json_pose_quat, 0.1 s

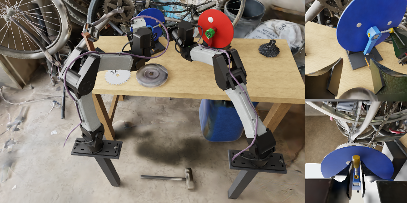R 602 89 679, 90 44 1, 0 2 -100, 13. L 465 180 685, 96 25 -11, 26 -96 11, 57. Camera -410 -17 1332, 61 12 -78, 12 -99 -6
{"right": {"position": [0.602, 0.089, 0.679], "rotation": [0.607, -0.593, 0.378, -0.370], "gripper": 0.013}, "left": {"position": [0.465, 0.180, 0.685], "rotation": [0.048, -0.733, -0.137, -0.664], "gripper": 0.057}}

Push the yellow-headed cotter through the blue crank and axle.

{"right": {"position": [0.602, 0.088, 0.679], "rotation": [0.609, -0.593, 0.377, -0.368], "gripper": 0.000}, "left": {"position": [0.465, 0.180, 0.686], "gripper": 0.058}}
